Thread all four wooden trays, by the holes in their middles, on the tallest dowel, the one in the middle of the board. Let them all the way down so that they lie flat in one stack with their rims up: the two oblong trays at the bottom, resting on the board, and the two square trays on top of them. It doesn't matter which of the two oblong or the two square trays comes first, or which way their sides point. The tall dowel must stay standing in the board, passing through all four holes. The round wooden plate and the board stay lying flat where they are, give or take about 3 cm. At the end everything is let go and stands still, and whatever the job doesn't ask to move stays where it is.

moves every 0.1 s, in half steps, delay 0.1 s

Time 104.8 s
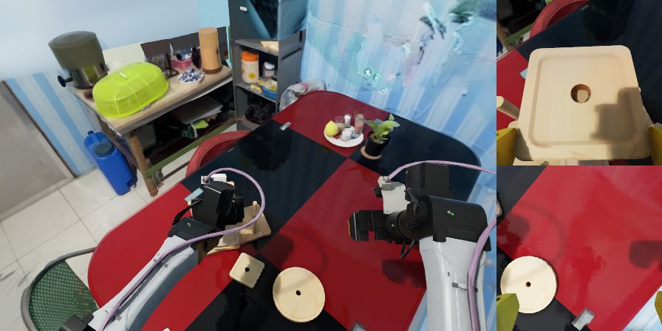C546 R567640329501589546600501495094 L470655364496559581600500504085

L499510506
L498512504496500503490
L498514504
L497514501494500504490
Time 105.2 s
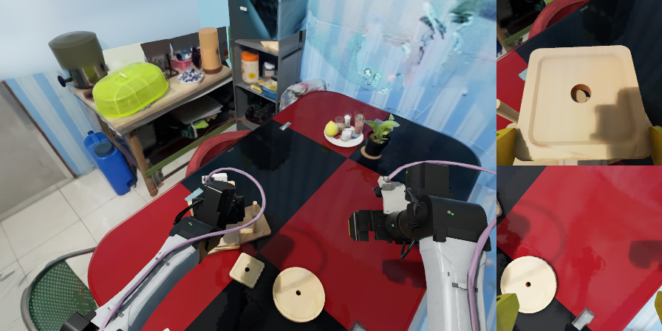C546 R567640329501589546600501495094 L470655365497558581600500504085

L496514500494500504490
L496514498494500504490
L495514497494500504490
L496514498494500504490
L496514498494500504490
L497514496494500504490
L497514496494500504490
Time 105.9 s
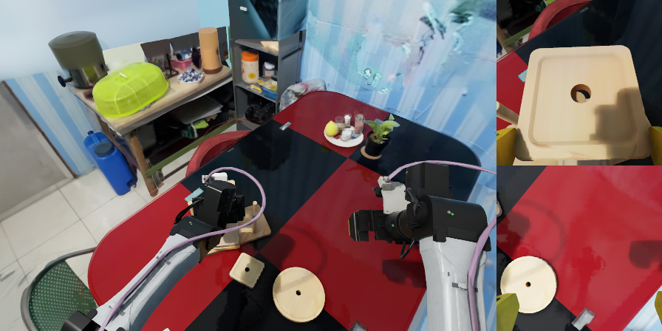C546 R567640329501589546600501495094 L470655365497558582600499505085

L496514494494500504490
L496512494494500504490
L496512494494500504490
L496512494494500504490
L496512494494500504490
L502494501503500499490
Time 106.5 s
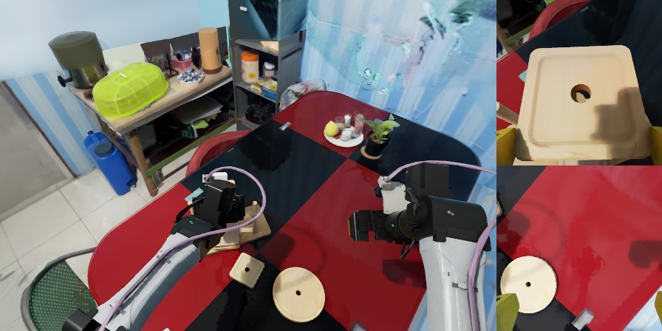C546 R567640329501589546600501495094 L470655365496558581600500505085

L505474509509500495490
L505464512512500493490
L505452516517500493490
L505446512517500493490
L505438507517500493490
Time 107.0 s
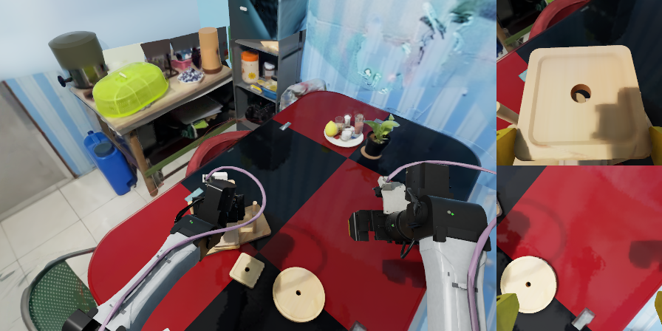C546 R567640329501589546600501495094 L470655365496559581600500505085

L505440507517500493490
L506440510518500491490
L507440512521500490490
L507440512521500490490
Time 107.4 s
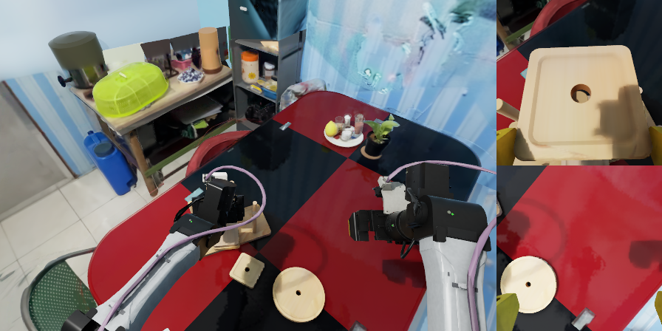C546 R567640329501589546600501495094 L470655365496560580600501505085

L509440513521500490490
L509440513521500490490
L509440513521500490490
L507446512521500490490
L506454510518500491490
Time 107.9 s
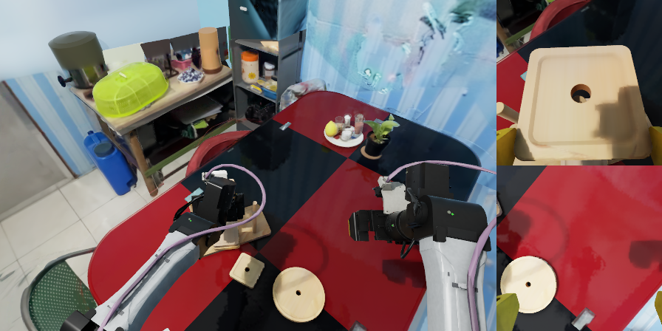C546 R567640329501589546600501495094 L470653365496558581600500505085

L504464506514500494490
L503476504509500495490
L503488504
L502496501
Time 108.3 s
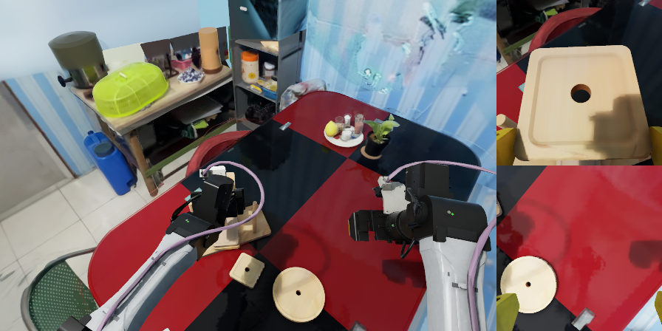C546 R567640329501589546600501495094 L471648366498553585600496505085

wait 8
L498504499
L493506488
L488506479
L485508472496500503490
L485516472494500504490
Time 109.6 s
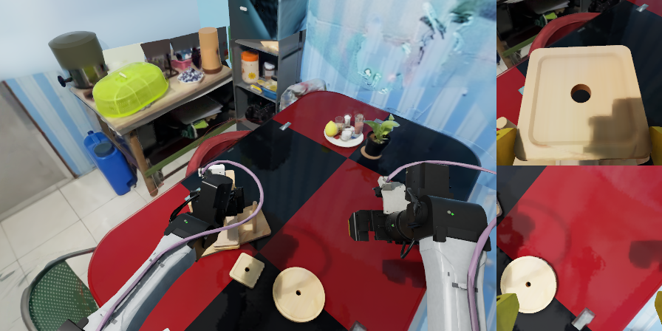C546 R567640329501589546600501495094 L470645365499551586600495504085

L490528479491500505490
L493540488488500505490
L495544491488500505490
L496544494488500505490
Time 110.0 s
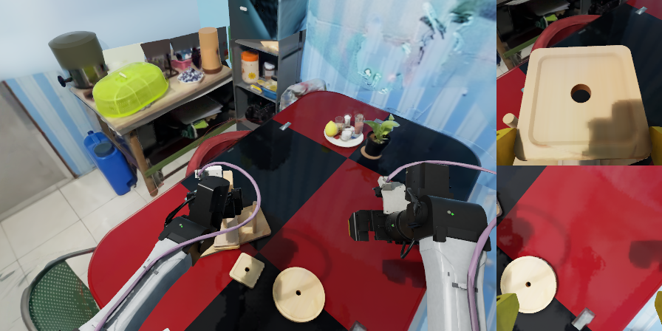C546 R567640329501589546600501495094 L469645364499551586600495504085

L498544495488500505490
L499546497488500505490
L499548497488500507490
L499552497486500506490
L499552497486500506490
L499550497486500506490
L499546497488500505490
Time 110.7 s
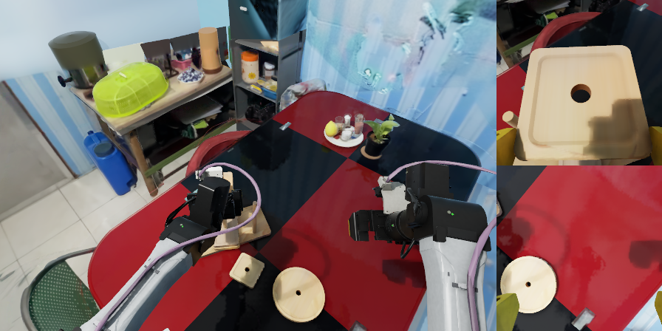C546 R567640329501589546600501495094 L469646364498552585600496505085

L499546497488500505490
L499544497488500505490
L499544497488500505490
L499538497491500505490
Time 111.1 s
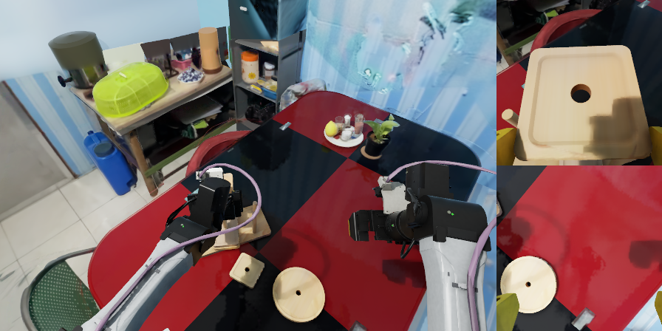C546 R567640329501589546600501495094 L469648364498553585600497505085

L498524499494500504490
L498508499
hold
hold
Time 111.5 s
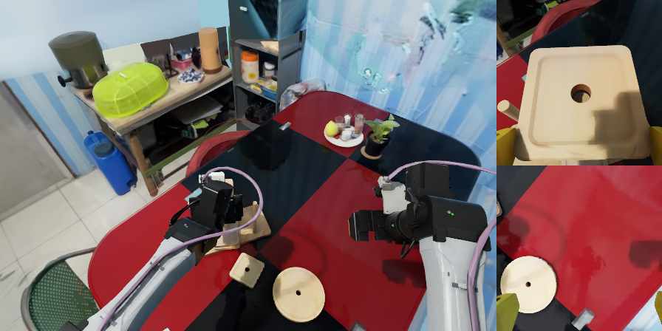C546 R567640329501589546600501495094 L469652363497556582600499505085

hold
L499502502
L496504503497500501490
L496504503
L496504503
hold
L497498501
L497498501
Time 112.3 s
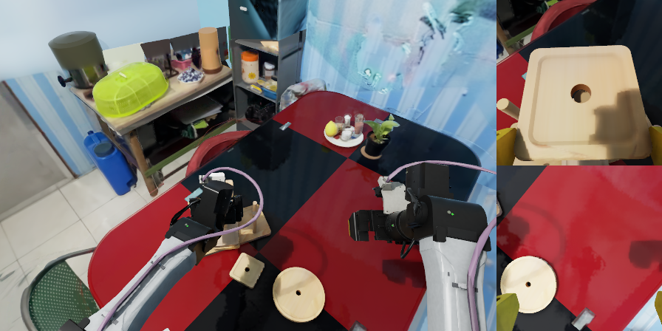C546 R567640329501589546600501495094 L469653363496557582600499505085

L499496502
L499498502
hold
L501496503
L501496503
L502496501
L502496501
L500496500
L502496501
L502496501
L504498502
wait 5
L503504504
L502508505499500502490
L502514505
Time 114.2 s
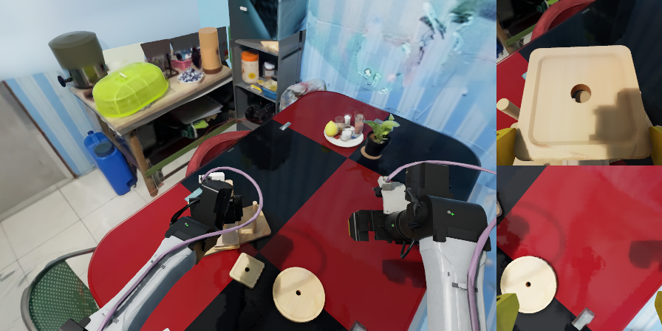C546 R567640329501589546600501495094 L469654364496558581600499505085

L502514505497500501490
L502512505
L502512505497500501490
L503512504
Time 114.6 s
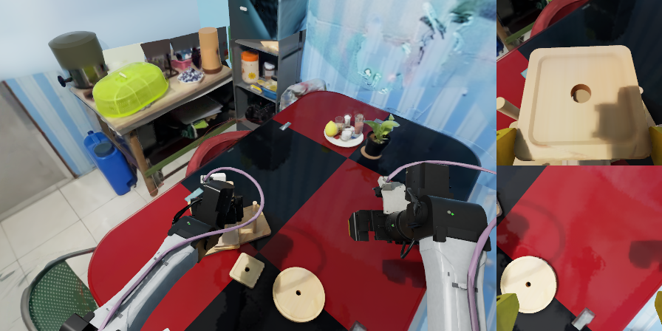C546 R567640329501589546600501495094 L469655364496559580600500505085

L503512504
L501506503
hold
hold
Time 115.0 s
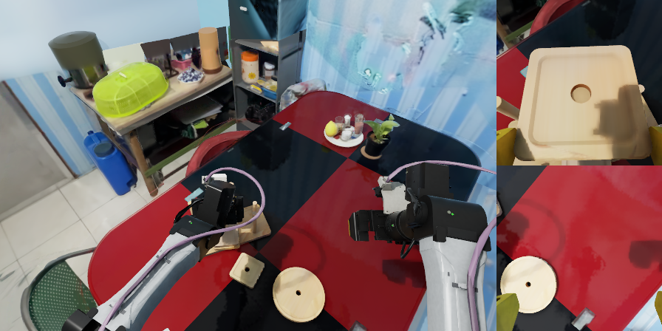C546 R567640329501589546600501495094 L469657365496560580600501505085

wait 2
L502508501
L502514501503500499490
L502532501
L501548498
L501564498
L502574501
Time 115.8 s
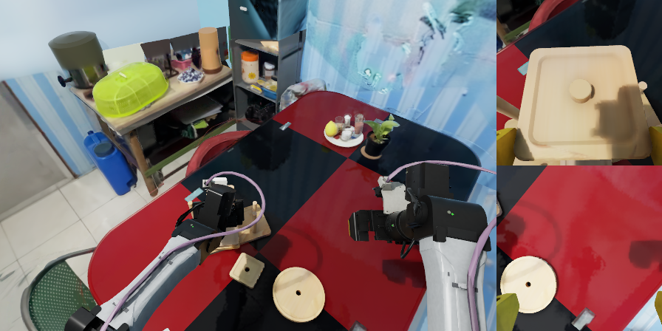C546 R567640329501589546600501495094 L469661365496560580600501505085

L504584502
L504590502
L504566502
L503564504
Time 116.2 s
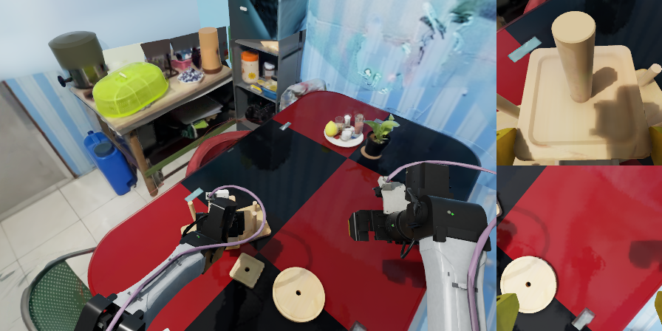C546 R567640329501589546600501495094 L469675364496561579600501505085

L501568503505498498490
L500556500
L500556500
L501544503505498498490
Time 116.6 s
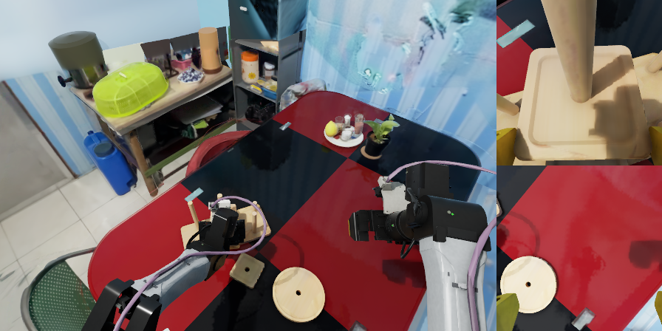C546 R567640329501589546600501495094 L469685364496561579600501504085

L500542500505498498490
L500542500
L500532500505498498490
L500528500
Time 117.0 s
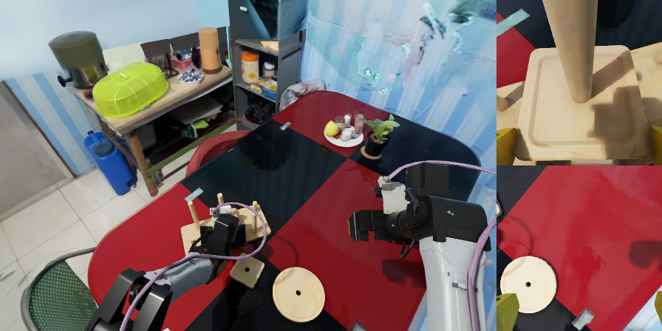C546 R567640329501589546600501495094 L469692364496561579600501505085

L501522498
L501518498
L501516498
L501518498
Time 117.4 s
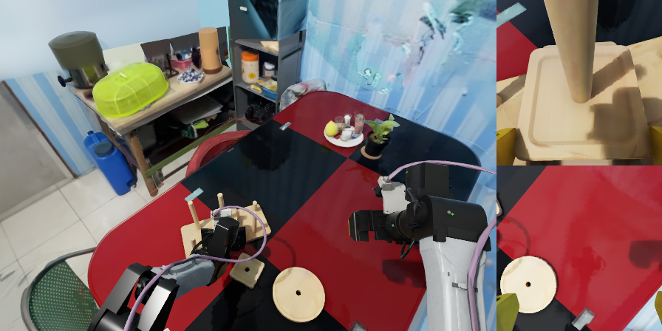C546 R567640329501589546600501495094 L470696365496560580600501505085

L499520497
L500518496
L500516496
L500512496503498499514
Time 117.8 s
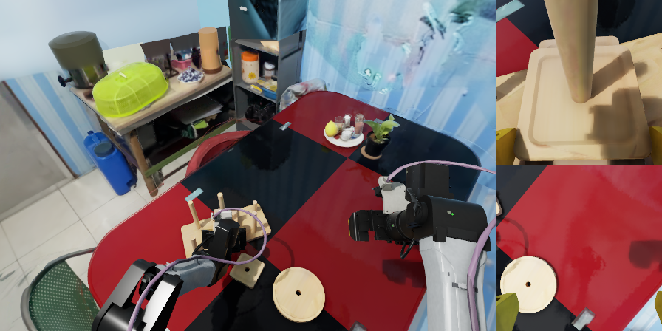C546 R567640329501589546600501495094 L470698365496560580600501505085

L500510496503498499511
L500506496503498499510
L497510492
L497514487
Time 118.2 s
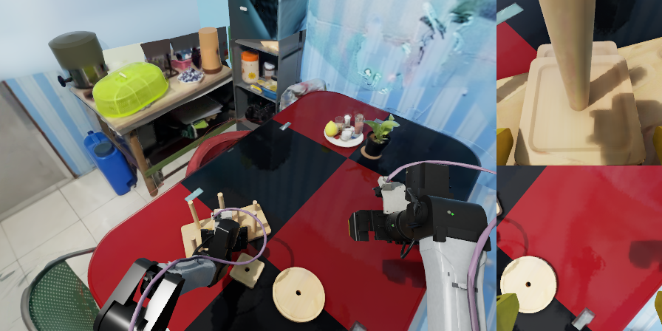C546 R567640329501589546600501495094 L470697366497558581600499505094

L495516487
L495516488
L495510493
L497506496
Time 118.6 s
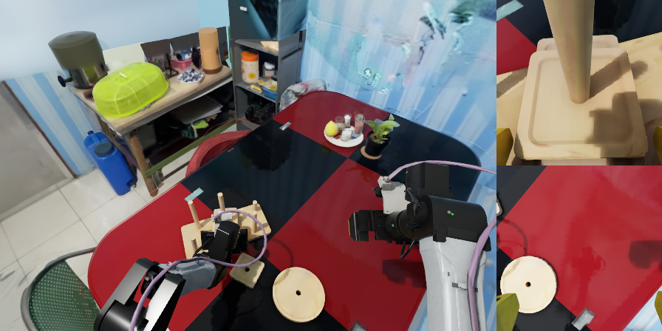C546 R567640329501589546600501495094 L470699365496558581600500505094

hold
hold
hold
L502492501
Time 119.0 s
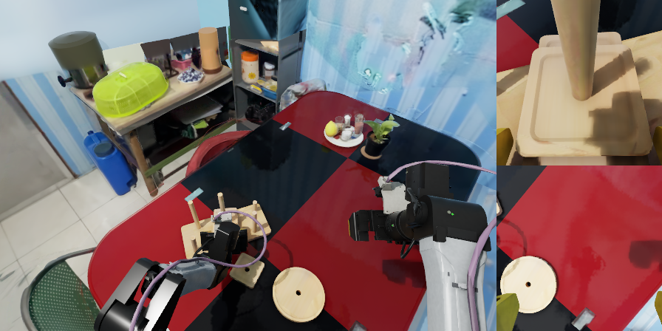C546 R567640329501589546600501495094 L469699364495559581600500505094

L502486501503502499500
L503466504508502497500
L504446506512500493500
L512434486512510495500
L518426464508518497500
L526444437503528499500
L533470420499536502500
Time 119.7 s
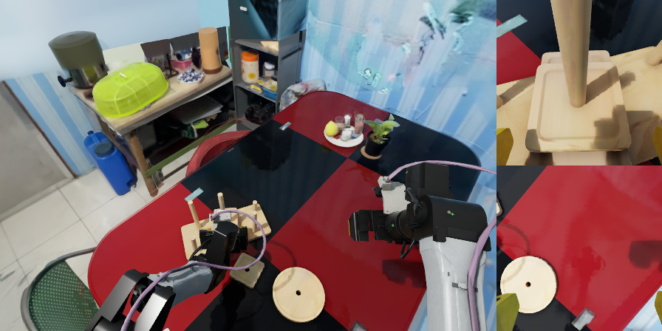C546 R567640329501589546600501495094 L471691362500554584600497502094

L532494418496536503500
L534508417496538505500
L538510418498538504500
L541508417501538503500
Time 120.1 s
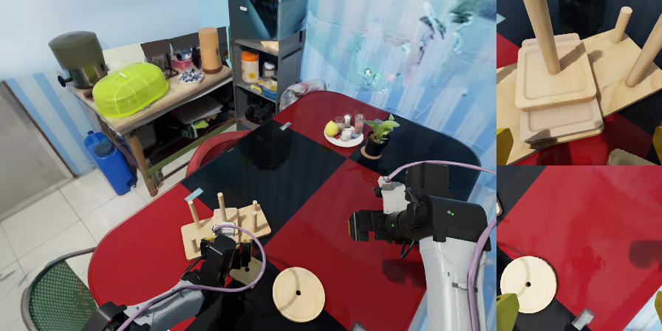C546 R567640329501589546600501495094 L475690349513554583599497487094

L542518423504540502500
L540520437504540500500
L535520451505536498500
L535514470509532495500
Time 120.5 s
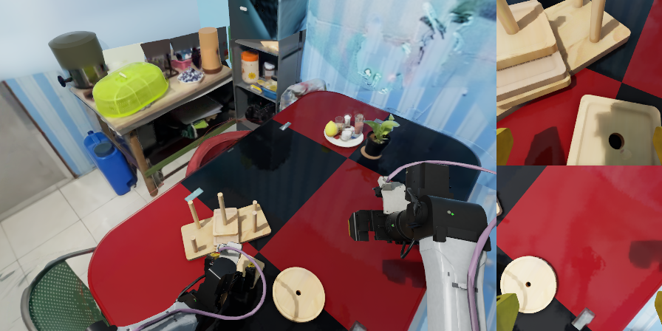C546 R567640329501589546600501495094 L479697337526557578595499469094

L534506485512530493500
L531502495512528493500
L525496499512522495500
L523490503512518493500
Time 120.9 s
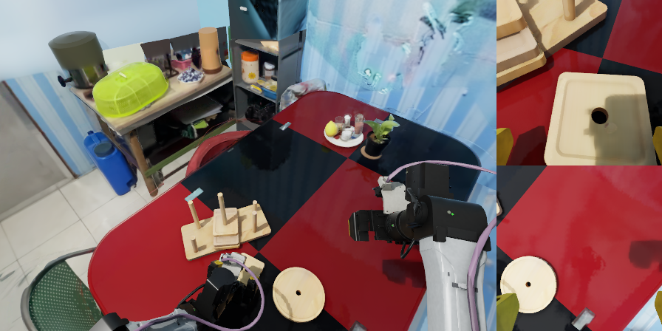C546 R567640329501589546600501495094 L482702333535556575591499459094

L519490507515514492500
L513492506512510493500
L511492505509508495500
L511484505508508497500
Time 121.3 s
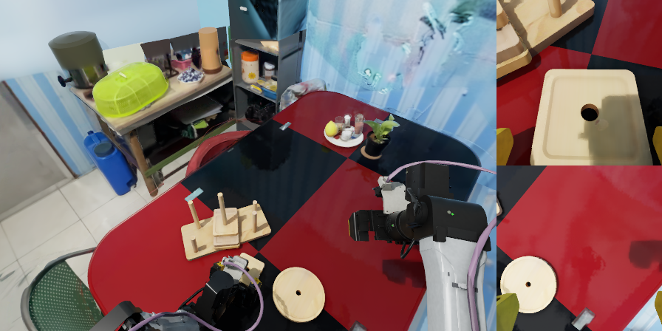C546 R567640329501589546600501495094 L483704332539554574589498454094

L511488505505508498500
L509494500503508499500
L509498500500506500500
L507500499500506500500
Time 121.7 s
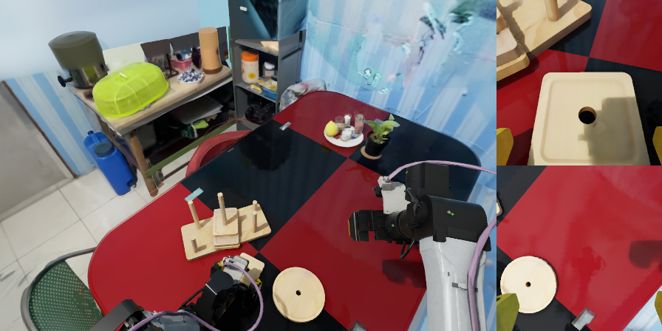C546 R567640329501589546600501495094 L484704332540553574588498453094

L507498499502506501500
L506496501
L506492501503506499500
L505492503
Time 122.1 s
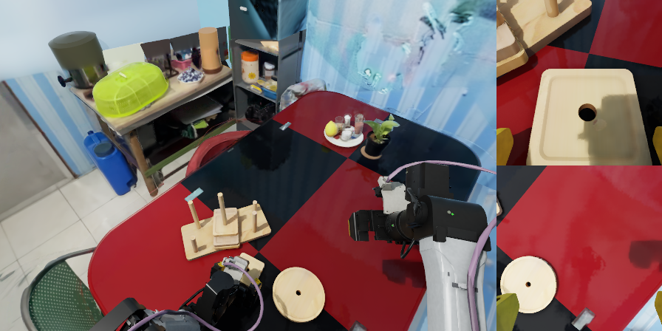C546 R567640329501589546600501495094 L484705332540554574588499453094

L506492501503506499500
L508492502503506499500
L506492501
L505492503
L503492504
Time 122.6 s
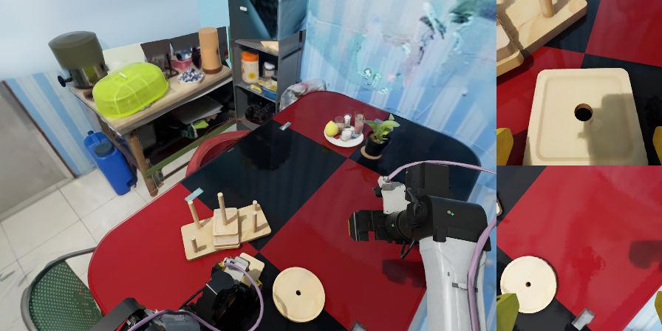C546 R567640329501589546600501495094 L485705331542554573587499451094

L503492504
L500492504
L500492504
L500494504
L501494503
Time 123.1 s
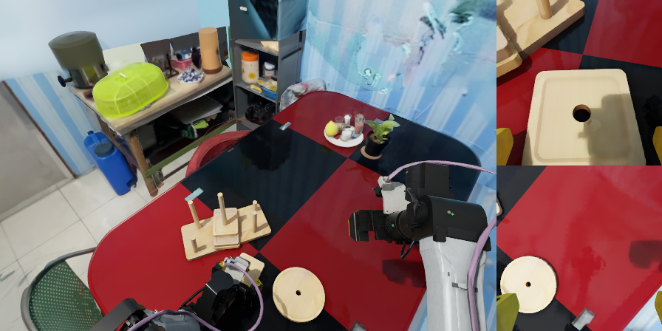C546 R567640329501589546600501495094 L485704331542554573587499450094

L501496503
hold
hold
hold
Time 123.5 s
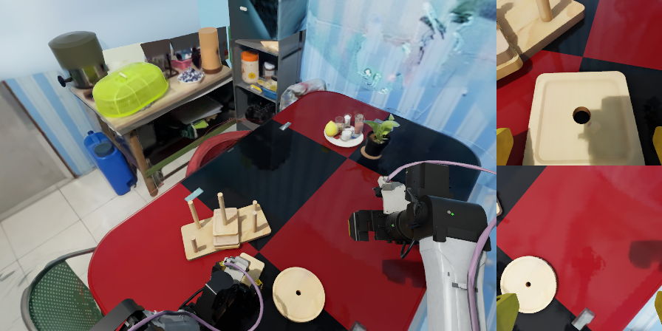C546 R567640329501589546600501495094 L485704332543553573587499450094

L500504500
L501508498496500503500
L502512496
L501518494494500504500
L499520493493500505500
L499518493494500504500
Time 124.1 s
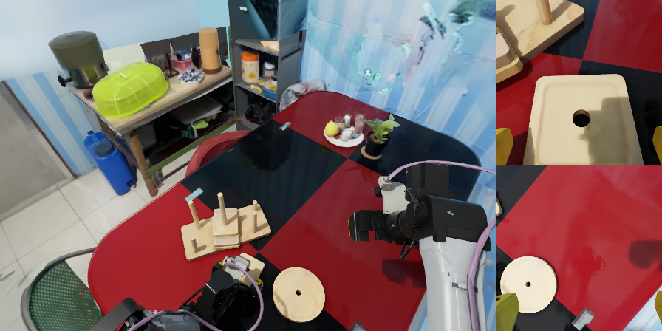C546 R567640329501589546600501495094 L485704332543553573587499450094

L498516495494500504500
L497518492494500504500
L499518493494500504500
L499518493494500504500
L498516495494500504500
